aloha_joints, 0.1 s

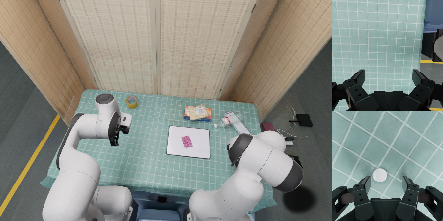R joints -21 14 -13 -151 10 163 61, 340 -503 31, -1 0 -100, -50 87 1, 56. L joints 7 -41 -6 -155 -3 112 49, 316 258 297, -5 2 -100, -100 -1 5, 85. Camera -82 -18 1208, 55 3 -84, 10 -100 2
[0.128, -0.715, -0.100, -2.707, -0.051, 1.948, 0.851, 1.00, -0.369, 0.238, -0.226, -2.630, 0.183, 2.852, 1.066, 0.66]

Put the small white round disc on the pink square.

[0.122, -0.712, -0.095, -2.702, -0.055, 1.947, 0.855, 1.00, -0.369, 0.238, -0.226, -2.630, 0.183, 2.852, 1.066, 0.66]
